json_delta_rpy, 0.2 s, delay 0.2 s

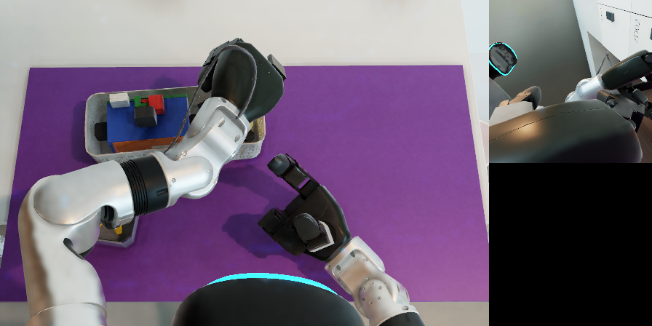R 261 -15 159, 9 33 94, 90 38 -22, 71, tips -33 40 137, -36 122 128, -56 41 57. L 402 62 119, 36 34 -87, 74 -67 5, 55, tips 7 51 133, 7 116 137, 44 42 57. Camera 13 6 855, 37 4 -93, 8 -100 -1

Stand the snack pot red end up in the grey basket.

{"right": {"grip": 0.80}, "left": {"position": {"x": -0.9, "y": -0.9, "z": -0.8}, "grip": 0.79, "thumb": {"thumb_x": 1.7, "thumb_y": -5.1, "thumb_z": 0.1}, "index": {"index_x": 0.7, "index_y": 4.6, "index_z": 0.1}}}
